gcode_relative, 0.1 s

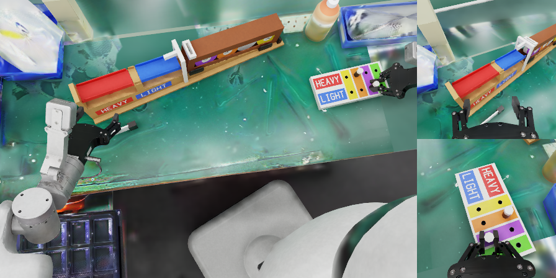R 260 -440 37, 41 58 -70, 82 -58 1, 14. L 505 208 196, 62 -57 -54, -68 -73 0, 70. Camera 192 124 948, 19 -12 -97, -53 -85 0

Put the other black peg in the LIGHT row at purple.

T1 G91 G1 X-0.3 Y-0.1 Z-0.3 A0.0 B0.0 C0.0 S33.5
T2 G91 G1 X-3.7 Y-4.0 Z-2.8 A2.8 B1.1 C-1.7 S70.6
